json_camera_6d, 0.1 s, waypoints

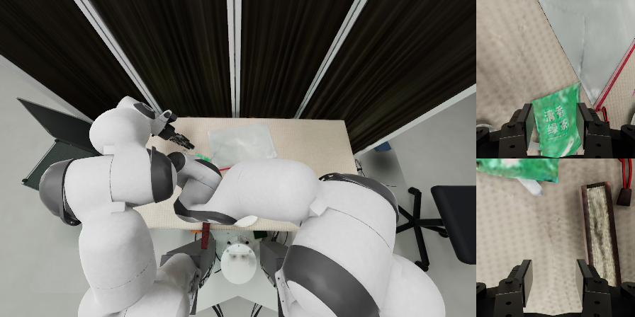R -193 130 794, -3 36 93, 98 20 -4, 36. L -249 -62 879, 65 49 58, 65 4 -76, 36. Camera 866, 0 -36 -93
{"right": {"position": [-0.193, 0.130, 0.794], "rotation": [0.197, -0.911, 0.361, 0.980, 0.196, -0.042], "gripper": 0.036}, "left": {"position": [-0.249, -0.062, 0.879], "rotation": [0.395, -0.872, 0.290, 0.645, 0.039, -0.763], "gripper": 0.036}}

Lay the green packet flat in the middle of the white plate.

{"right": {"position": [-0.216, 0.109, 0.817], "rotation": [0.216, -0.908, 0.359, 0.976, 0.213, -0.048], "gripper": 0.028}, "left": {"position": [-0.235, -0.061, 0.887], "rotation": [0.376, -0.875, 0.304, 0.673, 0.032, -0.739], "gripper": 0.036}}
